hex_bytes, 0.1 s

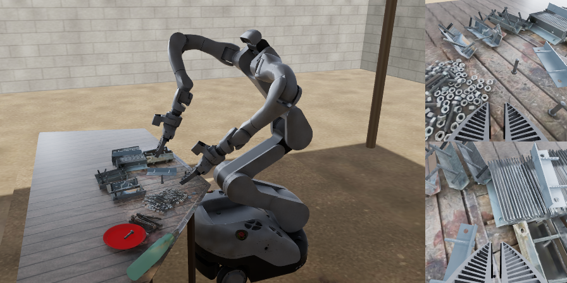R -291 775 1923, -42 91 -7, -18 -1 98, 12. L -136 806 1674, -70 69 17, 18 -6 98, 21. Base. Camera 854, 0 34 94, 100 0 0

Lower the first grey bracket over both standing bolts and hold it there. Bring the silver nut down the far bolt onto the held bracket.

800800800800800800E3A82077980E8597747D4CDB800800800
